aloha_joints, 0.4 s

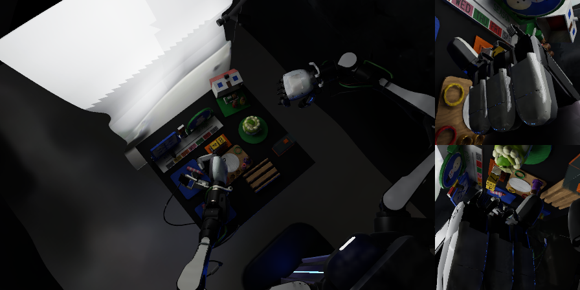R joints -14 -39 81 -99 56 28, 407 -290 161, -43 44 -79, -71 -70 0, 25, tips 40 97 67, 43 46 72, 23 74 5, 38 72 -9, 49 71 -26. L joints 39 -68 61 -12 -26 145, 488 102 56, 40 15 -90, 41 -91 3, 22, tips 34 -97 74, 34 -47 75, 17 -76 7, 31 -76 -4, 42 -79 -24. Camera 215 248 1392, 21 -19 -96, -68 -74 0
[0.688, -1.193, 1.066, -0.207, -0.449, 2.536, 0.23, 0.034, -0.097, 0.074, 0.034, -0.047, 0.075, 0.017, -0.076, 0.007, 0.031, -0.076, -0.004, 0.042, -0.079, -0.024, -0.252, -0.682, 1.408, -1.725, 0.971, 0.490, 0.27, 0.040, 0.097, 0.067, 0.043, 0.046, 0.072, 0.023, 0.074, 0.005, 0.038, 0.072, -0.009, 0.049, 0.071, -0.026]

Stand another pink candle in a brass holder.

[0.712, -1.212, 1.082, -0.243, -0.451, 2.560, 0.28, 0.034, -0.097, 0.074, 0.035, -0.048, 0.075, 0.017, -0.076, 0.007, 0.031, -0.076, -0.004, 0.042, -0.079, -0.024, -0.252, -0.682, 1.408, -1.725, 0.971, 0.490, 0.30, 0.040, 0.096, 0.067, 0.043, 0.046, 0.072, 0.023, 0.074, 0.005, 0.038, 0.072, -0.009, 0.049, 0.071, -0.026]
